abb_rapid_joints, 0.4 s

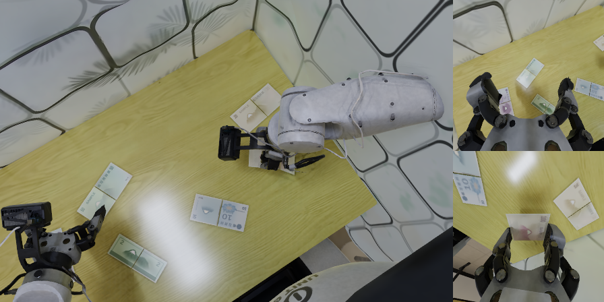R joints -16 -40 -4 -112 -21 12 68, 342 -149 85, 9 14 -99, 81 -59 0, 68. L joints 93 -77 -104 -122 61 -28 -61, 431 265 191, 73 -34 -59, -42 -91 0, 118. Camera 224 33 912, 20 -12 -97, -53 -85 0
T_ROB_R: MoveAbsJ [-15.6,-39.9,-3.5,-111.8,-21.2,11.9,68.4], vmax, fine, tool0;
T_ROB_R: g_MoveTo 67.7;
T_ROB_L: MoveAbsJ [93.5,-77.5,-103.7,-121.6,60.5,-28.0,-60.7], vmax, fine, tool0;
T_ROB_L: g_MoveTo 117.9;

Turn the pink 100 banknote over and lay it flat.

T_ROB_R: MoveAbsJ [-19.2,-19.7,-3.7,-119.0,-29.5,-13.7,28.8], vmax, fine, tool0;
T_ROB_R: g_MoveTo 61.5;
T_ROB_L: MoveAbsJ [93.3,-74.4,-93.7,-117.8,57.9,-42.2,-55.5], vmax, fine, tool0;
T_ROB_L: g_MoveTo 99.9;
